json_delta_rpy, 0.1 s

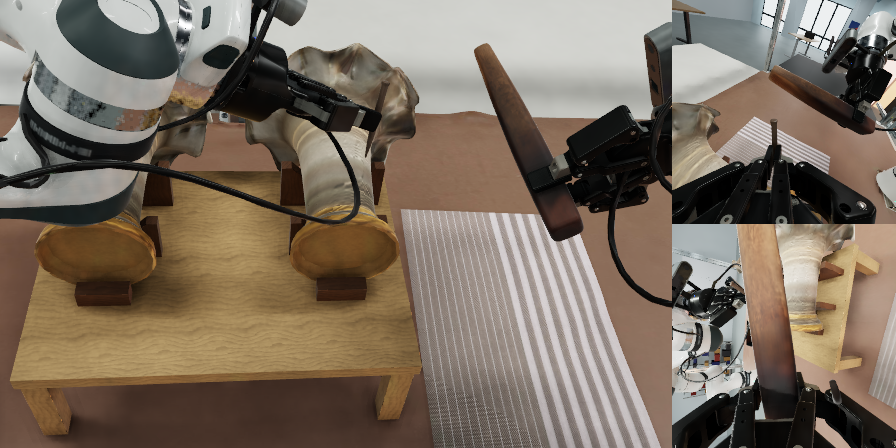R 437 -303 366, -1 85 -53, 15 -52 -84, 42. L 543 -137 365, 14 -89 -44, -90 -30 32, 6. Camera -13 -26 812, 67 -11 -74, -7 -99 9

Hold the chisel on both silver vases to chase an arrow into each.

{"right": {"position": {"x": -1.1, "y": -0.1, "z": -13.2}, "rotation": {"roll": -3.8, "pitch": 0.2, "yaw": -0.7}, "grip": 0.02}, "left": {"position": {"x": -4.9, "y": 0.7, "z": 0.0}, "rotation": {"roll": 0.0, "pitch": 2.9, "yaw": 0.7}, "grip": 0.00}}
